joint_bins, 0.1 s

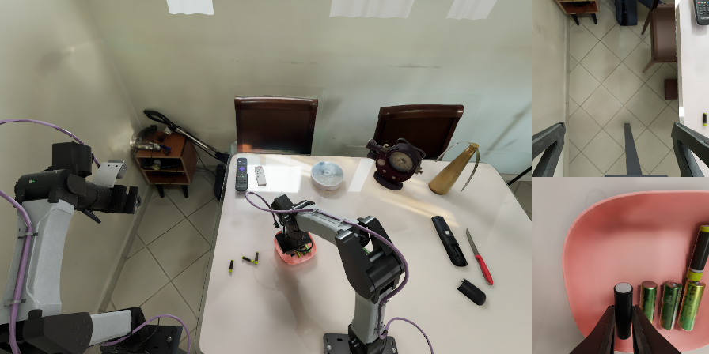R joints 34 108 69 -48 0 8, 283 -122 37, 4 2 -100, 43 -90 0, 13. L joints 13 74 90 -78 5 12, 277 356 305, 48 1 -88, -1 -100 -2, 90. Camera -109 -49 885, 64 2 -76, 4 -100 0

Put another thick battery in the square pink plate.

128 129 129 127 128 128 23 128 128 128 128 128 128 255
